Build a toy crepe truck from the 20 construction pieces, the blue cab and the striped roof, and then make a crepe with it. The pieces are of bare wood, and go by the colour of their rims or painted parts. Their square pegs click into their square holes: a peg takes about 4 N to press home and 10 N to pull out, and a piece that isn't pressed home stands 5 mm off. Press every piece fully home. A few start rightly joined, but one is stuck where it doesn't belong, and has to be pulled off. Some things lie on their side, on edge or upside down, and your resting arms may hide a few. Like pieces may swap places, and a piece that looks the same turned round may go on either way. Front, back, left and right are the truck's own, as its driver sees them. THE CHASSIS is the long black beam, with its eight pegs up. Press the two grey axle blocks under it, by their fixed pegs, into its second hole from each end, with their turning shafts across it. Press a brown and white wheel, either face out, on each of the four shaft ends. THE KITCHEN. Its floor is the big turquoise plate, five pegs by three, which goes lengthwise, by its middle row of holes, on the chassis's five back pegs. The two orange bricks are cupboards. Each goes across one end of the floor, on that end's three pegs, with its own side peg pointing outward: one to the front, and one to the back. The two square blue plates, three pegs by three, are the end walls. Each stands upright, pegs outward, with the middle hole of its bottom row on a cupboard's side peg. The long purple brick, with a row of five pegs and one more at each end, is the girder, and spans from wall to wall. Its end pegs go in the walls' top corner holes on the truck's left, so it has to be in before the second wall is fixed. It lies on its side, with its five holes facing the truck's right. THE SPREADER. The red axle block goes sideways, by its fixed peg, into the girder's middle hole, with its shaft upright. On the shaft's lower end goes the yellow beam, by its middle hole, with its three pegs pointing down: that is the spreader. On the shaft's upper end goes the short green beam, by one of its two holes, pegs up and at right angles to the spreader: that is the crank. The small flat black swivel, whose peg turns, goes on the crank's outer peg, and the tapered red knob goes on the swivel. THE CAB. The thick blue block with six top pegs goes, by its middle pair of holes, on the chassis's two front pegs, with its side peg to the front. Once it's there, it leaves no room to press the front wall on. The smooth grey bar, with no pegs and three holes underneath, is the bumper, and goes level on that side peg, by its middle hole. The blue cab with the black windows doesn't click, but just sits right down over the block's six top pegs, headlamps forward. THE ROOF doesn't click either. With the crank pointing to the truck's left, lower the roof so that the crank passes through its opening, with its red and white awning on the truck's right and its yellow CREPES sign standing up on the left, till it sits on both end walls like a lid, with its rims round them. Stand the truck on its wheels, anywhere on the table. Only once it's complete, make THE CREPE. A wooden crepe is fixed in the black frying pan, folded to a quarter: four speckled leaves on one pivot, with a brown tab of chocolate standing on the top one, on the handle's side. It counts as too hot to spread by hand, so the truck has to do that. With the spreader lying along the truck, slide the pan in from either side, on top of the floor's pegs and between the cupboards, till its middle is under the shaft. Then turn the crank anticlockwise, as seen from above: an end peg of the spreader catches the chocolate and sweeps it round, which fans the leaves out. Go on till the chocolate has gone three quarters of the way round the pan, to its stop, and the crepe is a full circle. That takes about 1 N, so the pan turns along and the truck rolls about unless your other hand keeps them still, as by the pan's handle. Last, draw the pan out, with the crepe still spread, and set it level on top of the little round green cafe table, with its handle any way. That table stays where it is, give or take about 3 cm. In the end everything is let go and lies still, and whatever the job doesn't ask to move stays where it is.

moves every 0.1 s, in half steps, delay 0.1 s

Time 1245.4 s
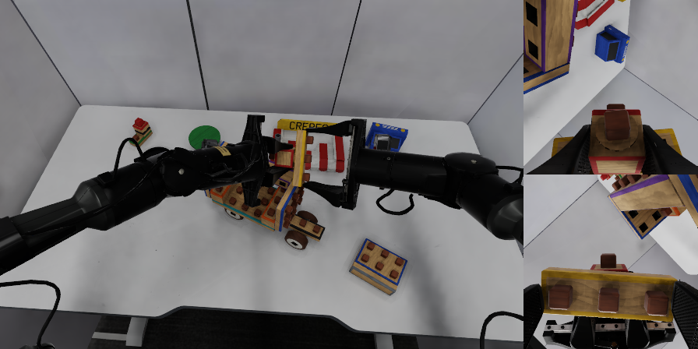C556 R517609331414532540498576435088 L511614334570551550509424564031

R531488480506492496500 L470494496507506512490
R529490486510492493500 L456494495507506516490
R521494488513488489500 L446492498509506519490
R509502491519482485500 L428486501514506523490
